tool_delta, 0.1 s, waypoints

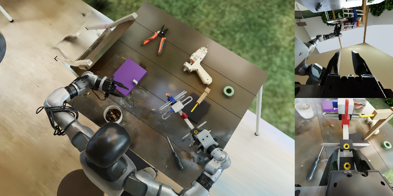R 207 1108 173, -40 62 67, 82 -9 57, 30. L -104 1034 343, 93 -1 -36, 36 -16 92, 28. Camera 1237, -1 96 29, 100 1 0

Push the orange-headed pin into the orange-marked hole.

R495508494497496503471 L500500500501500500501
